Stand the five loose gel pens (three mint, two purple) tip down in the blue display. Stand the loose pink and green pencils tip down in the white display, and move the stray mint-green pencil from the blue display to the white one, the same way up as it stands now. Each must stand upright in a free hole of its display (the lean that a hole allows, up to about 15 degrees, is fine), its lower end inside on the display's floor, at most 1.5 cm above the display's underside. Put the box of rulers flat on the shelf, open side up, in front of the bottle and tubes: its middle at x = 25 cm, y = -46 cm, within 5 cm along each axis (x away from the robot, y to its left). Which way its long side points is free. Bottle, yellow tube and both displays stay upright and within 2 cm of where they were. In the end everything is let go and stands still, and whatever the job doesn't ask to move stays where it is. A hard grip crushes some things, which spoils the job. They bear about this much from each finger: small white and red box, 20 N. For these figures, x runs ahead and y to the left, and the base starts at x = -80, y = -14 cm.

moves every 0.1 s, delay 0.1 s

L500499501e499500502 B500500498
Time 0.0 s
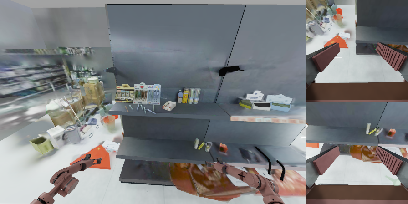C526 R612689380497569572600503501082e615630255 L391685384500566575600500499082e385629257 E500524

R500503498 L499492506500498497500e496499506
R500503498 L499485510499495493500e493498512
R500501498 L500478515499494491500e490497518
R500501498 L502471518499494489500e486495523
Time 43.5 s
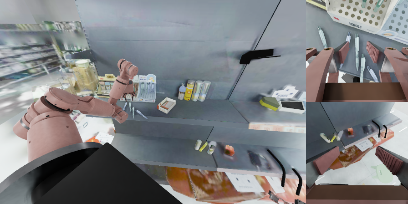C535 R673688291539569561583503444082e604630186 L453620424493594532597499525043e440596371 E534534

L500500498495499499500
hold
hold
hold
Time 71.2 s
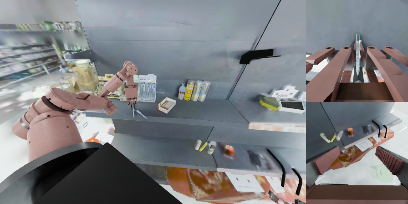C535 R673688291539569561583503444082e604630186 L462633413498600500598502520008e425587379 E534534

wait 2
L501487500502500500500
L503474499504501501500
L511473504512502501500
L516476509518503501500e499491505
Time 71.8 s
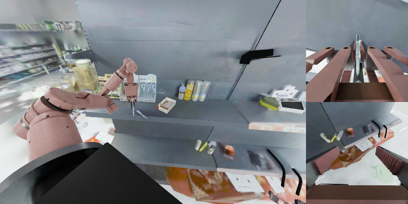C535 R673688291539569561583503444082e604630186 L462626413497600506598502519009e426585380 E534534

L520478511522504502500e496491506
L520478514526505503500
L522478513527505502500
L523479512526504502500
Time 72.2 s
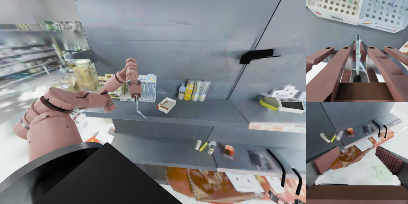C535 R673688291539569561583503444082e604630186 L471615419496591542599498514009e427582382 E534534

L523479512526505503500e507492505
L523479513526505503500e507490505
L522478513526505503500
L523478512527505503500
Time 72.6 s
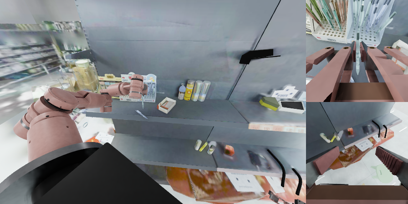C535 R673688291539569561583503444082e604630186 L482606425497566575600497506009e432580383 E534534

L523479512527504503500
L523479512526504503500
L519484514524504503500e503518492
L514490517522504502500e495524491
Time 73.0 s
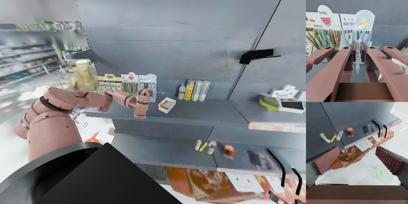C535 R673688291539569561583503444082e604630186 L491595431501530595600499499009e435581383 E534534

L507500519518503500500
L502504521516502500500
L499505516511501501500
L499504511506501501500e491516492
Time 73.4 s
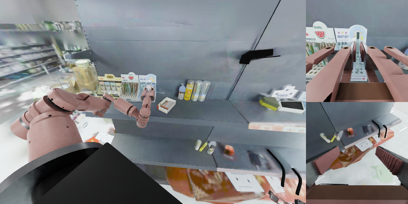C535 R673688291539569561583503444082e604630186 L495594439506504600600500494009e432588380 E534534

L500501505e494513493
L498503501
hold
hold
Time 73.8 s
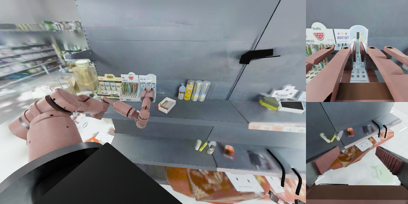C535 R673688291539569561583503444082e604630186 L495595441506499600600501494009e429592378 E534534

L500504501
L501509502
L501511502e498517489
L500512501e497522486
L499515500
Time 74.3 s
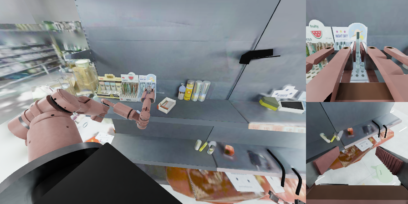C535 R673688291539569561583503444082e604630186 L495598442507499600600501493009e429595376 E534534

L499515500
L500513500
L500512500e498519485
L500510500e497522482
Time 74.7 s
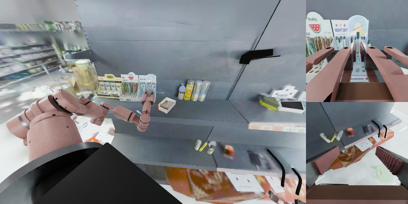C535 R673688291539569561583503444082e604630186 L495604442507499600600501493009e428599373 E534534

L497511500
L499506500
L500503500
Le500508493
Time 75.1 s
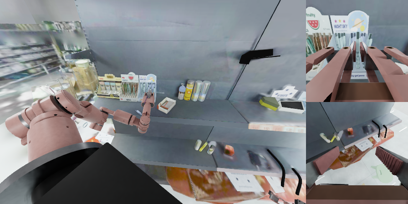C535 R673688291539569561583503444082e604630186 L495607442506499600600501494009e427605369 E534534

Le500508493
hold
hold
hold
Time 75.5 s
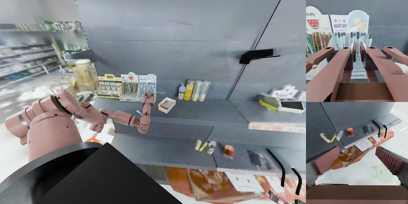C535 R673688291539569561583503444082e604630186 L495607442506499600600501494009e426606367 E534534

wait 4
L500500498500500500509
L500500497500500500509e500508492
L499500491500499500508e501511489
L498501484
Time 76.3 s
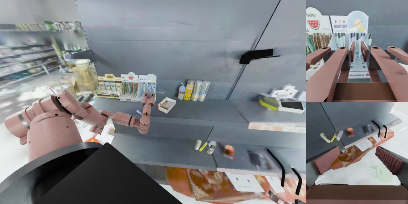C535 R673688291539569561583503444082e604630186 L495607441506499600600501494016e427608366 E534534

L497501479495497497500
L494503476490495496500
L492506477483491493506
L490508478478487491506
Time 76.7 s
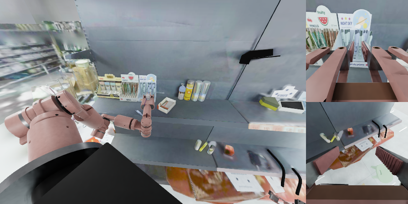C535 R673688291539569561583503444082e604630186 L492608431499511599600497502019e432612361 E534534

L490507477477487489508
L490507477477487489505
L490507478476486490507
L491507477476486489505
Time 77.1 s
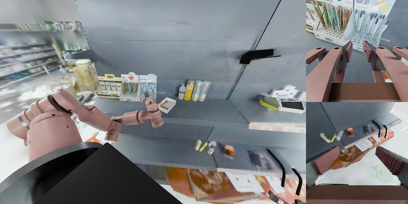C535 R673688291539569561583503444082e604630186 L486612422482546587596488526028e449610356 E534534

L491506477477486489507
L490506478477486490505
L490506478476485489507e531477494
L490506477476485489505e528476495
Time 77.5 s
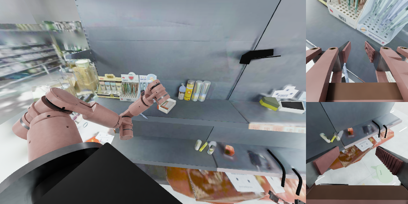C535 R673688291539569561583503444082e604630186 L481616412475577559585488551036e464602354 E534534

L491507477477487490507
L491505480479487491505
L494503486485490493500
L496502491490494495500
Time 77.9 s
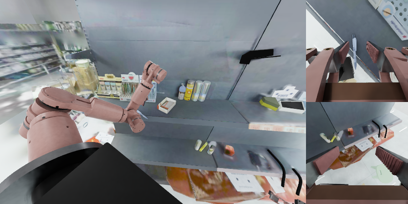C535 R673688291539569561583503444082e604630186 L477619402479594525572498569043e472593354 E534534

L498501495495497498500
hold
hold
hold
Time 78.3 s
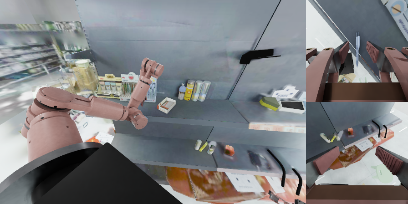C535 R673688291539569561583503444082e604630186 L476619401480596518569500573043e473590354 E534534

L500508500496501496494
L500516501492501492494
L499518501492500491488
L498518501492500492491
L499516501493500493490e500499499
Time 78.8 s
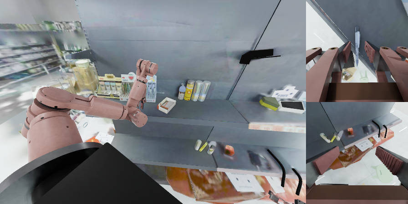C535 R673688291539569561583503444082e604630186 L476625400491599507570501571032e471591355 E534534

L499515500494500495495e502499497
L500512500497500497500
L499510500
L499507499
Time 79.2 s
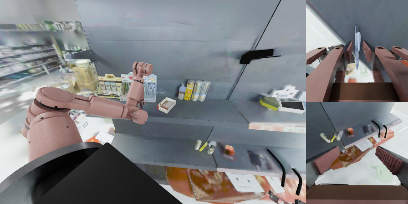C535 R673688291539569561583503444082e604630186 L475631401497600501570501571025e471591355 E534534

L500505499
L500502500499500500483e506497496
L499500501499500500483e507495496
L501500500500499499491
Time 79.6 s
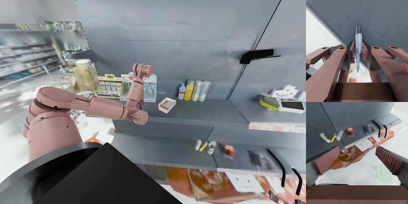C535 R673688291539569561583503444082e604630186 L475633401497600500570502571013e471592354 E534534

hold
hold
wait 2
L500487500502501501500
L500473501504503502500
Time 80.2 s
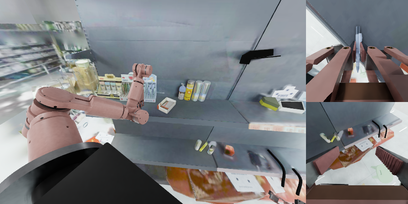C535 R673688291539569561583503444082e604630186 L475632401498600501570501571009e472591354 E534534

L503473509512506505500
L505477515518508508500
L505481518521511510500
L505481521523513511500e505517479
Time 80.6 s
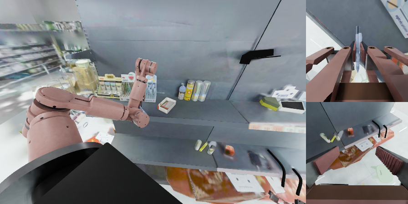C535 R673688291539569561583503444082e604630186 L476621406489597522577494563009e474591352 E534534

L506482520523512511500e502521477
L507483519523512510500
L505483520524513511500
L506482521524512511500
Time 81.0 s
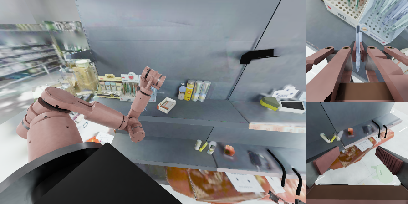C535 R673688291539569561583503444082e604630186 L479612416483579558589487543009e472601345 E534534

L505483520523512511500
L505483519523513512500
L505484519523512512500
L505485519523512511500
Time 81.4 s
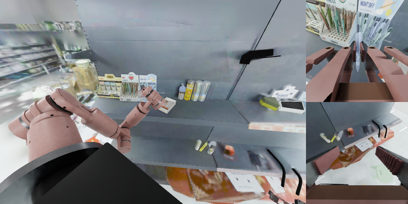C535 R673688291539569561583503444082e604630186 L482603425486549586597491521009e459614341 E534534

L503488521523511509500
L502492522522510508500
L501499523518509506500
L500504524516509503500
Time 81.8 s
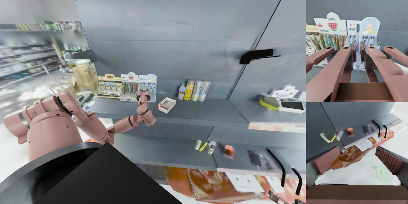C535 R673688291539569561583503444082e604630186 L485597434499515599600498502009e436622343 E534534

L498505518512506502500e459497510
L497505511507503502500
L500501506503502501500
hold
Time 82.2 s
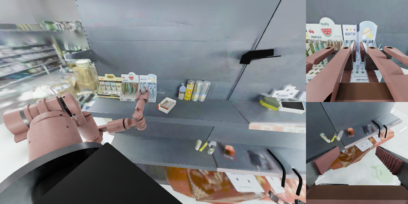C535 R673688291539569561583503444082e604630186 L486599441507500600600500493009e421622347 E534534

hold
hold
L500503502
L500506504
L499508504
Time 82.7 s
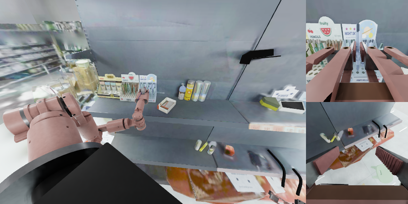C535 R673688291539569561583503444082e604630186 L486600442507500600600501493009e420621347 E534534

L499509503
L500510501
L500511500
L500512500
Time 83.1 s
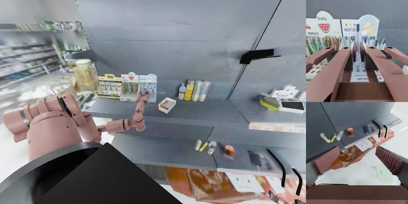C535 R673688291539569561583503444082e604630186 L485604443507500600600501493009e419622347 E534534

L500512500
L500511500
L499510500
L499508500
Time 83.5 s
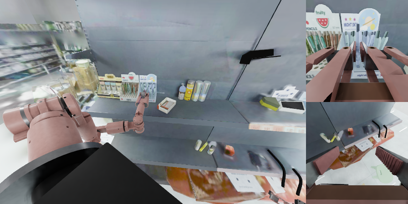C535 R673688291539569561583503444082e604630186 L485608443507500600600501493009e418622346 E534534

L500507500
L500504500
L500502500
hold
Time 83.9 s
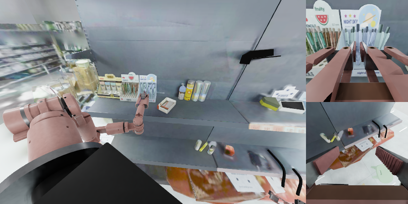C535 R673688291539569561583503444082e604630186 L485611443507500600600501493009e417622345 E534534

hold
hold
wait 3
L500500499500500500508
L500501499500500500508
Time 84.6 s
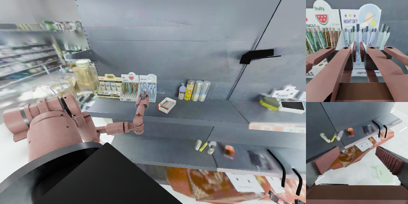C535 R673688291539569561583503444082e604630186 L485611443507499600600501493009e417622345 E534534

L500500494500500500508
L499499488
L504500483497502501500
L508501481495504502500
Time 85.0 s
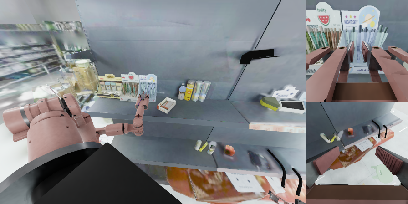C535 R673688291539569561583503444082e604630186 L485610440508500600600502492017e417623344 E534534

L517503485489508503508
L526506489483512505508
L531504492481514505511
L533504493479515506508
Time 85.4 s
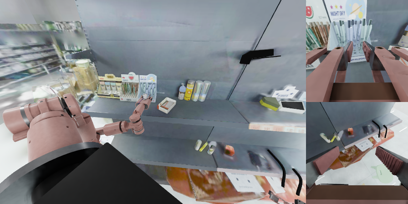C535 R673688291539569561583503444082e604630186 L494614433521522595597506477026e419622345 E534534

L534502493479515506511
L534500493479515506507e523471541
L533501495480514506510e523465541
L533500497482513506507
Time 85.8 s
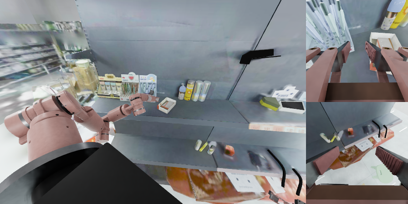C535 R673688291539569561583503444082e604630186 L509618429537556575588504453038e429613359 E534534

L531502499484509506509
L530503500486505506506
L521503501492502504505
L514501501496500502500
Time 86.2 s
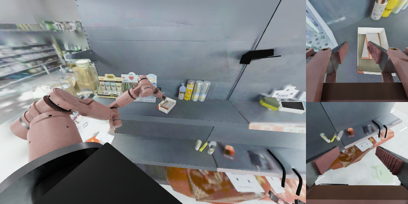C535 R673688291539569561583503444082e604630186 L520619429538574556582501443048e441599370 E534534

L507502500
L502499500
hold
hold
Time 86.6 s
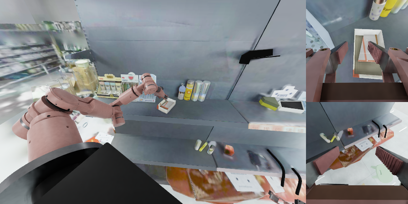C535 R673688291539569561583503444082e604630186 L523620429536576554583500444049e444597371 E534534

L497508503500502501480
L495515507499503501480
L495516505499502500481
L497515502500501500492
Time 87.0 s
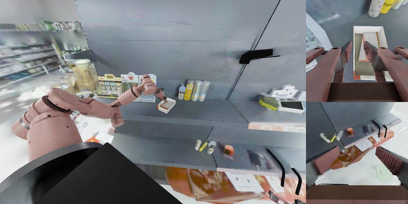C535 R673688291539569561583503444082e604630186 L523624430538577552580500441028e442598370 E534534

L499513501500500500494
L499510500
L499507500
L500504500
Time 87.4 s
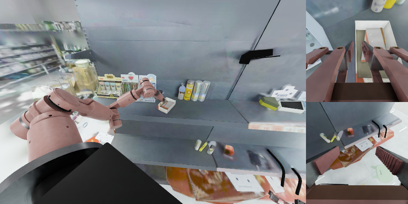C535 R673688291539569561583503444082e604630186 L522628431538576552580500440021e440600369 E534534

L500502500500500501484
L500501500500500501484
L500499500500500500494
hold
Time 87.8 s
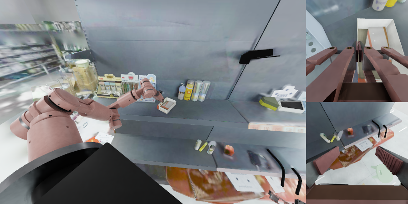C535 R673688291539569561583503444082e604630186 L521629431538577552581500441002e440600369 E534534

hold
hold
L503495500
L506489499
L516489497
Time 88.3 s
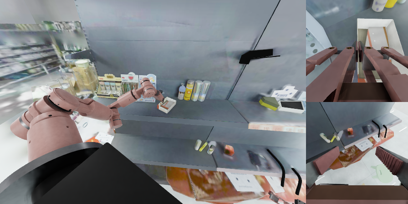C535 R673688291539569561583503444082e604630186 L522627431537577552580501441002e441599370 E534534

L526491496
L533494495
L537496494
L540497493
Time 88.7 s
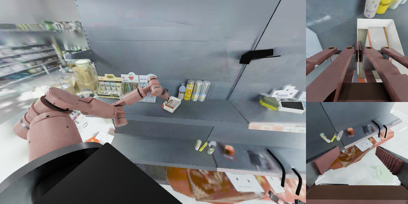C535 R673688291539569561583503444082e604630186 L533625430537577552580501441002e451595369 E534534

L541499493
L542500492
L541502493
L533504494
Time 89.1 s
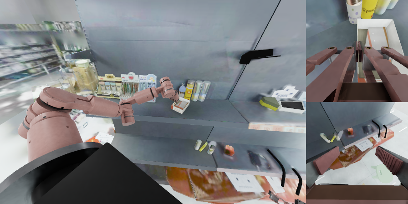C535 R673688291539569561583503444082e604630186 L551625427537577552580501441002e463589366 E534534

L524507495
L512509498
L503509499
L500507499
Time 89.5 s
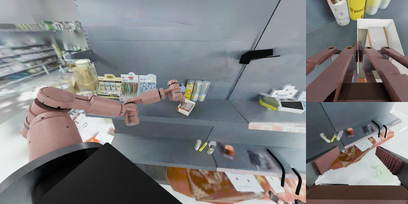C535 R673688291539569561583503444082e604630186 L560628425538577552580501440002e470585363 E534534

L500504499
Le498498503
Le497498504
hold
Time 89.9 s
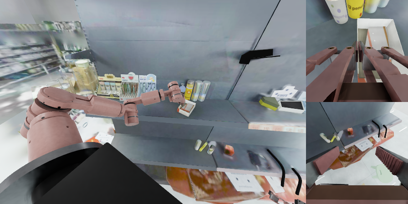C535 R673688291539569561583503444082e604630186 L561630424538577551580500440002e470586363 E534534

hold
hold
L500500500500500500511
L500500500500500500511
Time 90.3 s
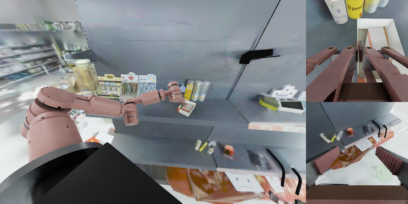C535 R673688291539569561583503444082e604630186 L561630424538577552580500440004e470586363 E534534

L500498500500500500519
L500496500500500500513
L500490500500500500509
L499484499
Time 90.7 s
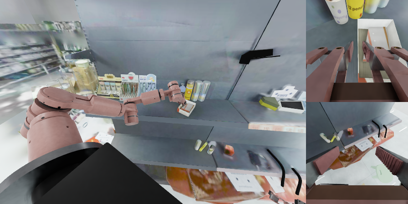C535 R673688291539569561583503444082e604630186 L560629424538577551580501440024e470585363 E534534

L497476492500500499521
L496471486500500499520
L494471482500500500540
L492471478500500500531
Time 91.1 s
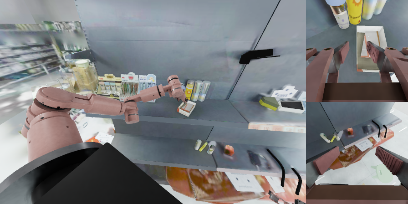C535 R673688291539569561583503444082e604630186 L558619419538577551580501440049e470583364 E534534

L495478483500500500526
L498486489500500499511
L499493495501500499505
hold
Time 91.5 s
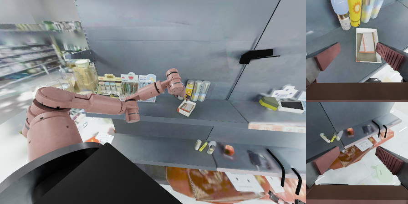C535 R673688291539569561583503444082e604630186 L556610414538576552581500441080e471582364 E534534

hold
hold
hold
hold
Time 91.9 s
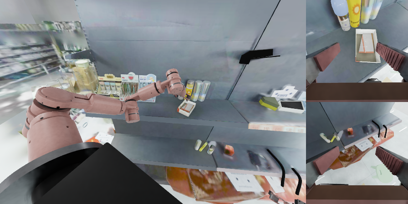C535 R673688291539569561583503444082e604630186 L556609414538576552581501441080e471582364 E534534

hold
hold
hold
hold
